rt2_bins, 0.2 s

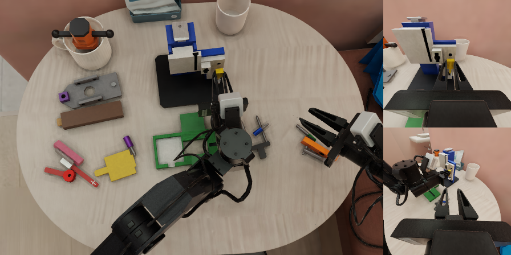R 361 -209 176, 65 73 -20, 75 -67 0, 18. L 482 -52 103, 100 7 -1, 7 -100 0, 15. Camera 159 26 910, 26 -1 -97, -6 -100 0

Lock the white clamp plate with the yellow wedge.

0 128 129 128 128 128 129 209 130 129 126 129 128 128 255
